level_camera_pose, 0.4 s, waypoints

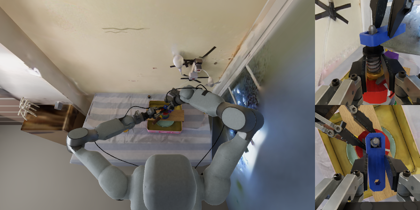R 67 1041 476, -30 94 15, 41 -1 91, 25. L 42 1080 483, 89 17 42, 42 0 -91, 20. Camera 1293, -1 90 43, 100 1 0
R517760369470594515541499591025 L511770371589517542542500409020

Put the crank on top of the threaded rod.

R517762369471594515541499591010 L511770371589517542542500409004
